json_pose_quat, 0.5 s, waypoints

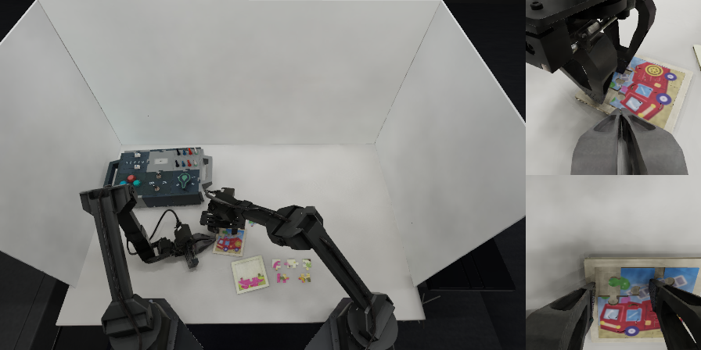R 326 107 17, -1 0 -100, -12 -99 0, 45. L 298 150 13, 36 -85 -37, -92 -39 0, 0. Camera -109 -4 1018, 56 -2 -83, -2 -100 2
{"right": {"position": [0.326, 0.107, 0.017], "rotation": [0.002, 0.998, -0.062, -0.007], "gripper": 0.045}, "left": {"position": [0.298, 0.150, 0.013], "rotation": [0.309, 0.690, -0.458, 0.468], "gripper": 0.000}}

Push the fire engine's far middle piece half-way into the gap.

{"right": {"position": [0.328, 0.100, 0.023], "rotation": [0.001, 0.998, -0.062, -0.006]}, "left": {"position": [0.293, 0.151, 0.002], "rotation": [0.303, 0.701, -0.462, 0.451]}}
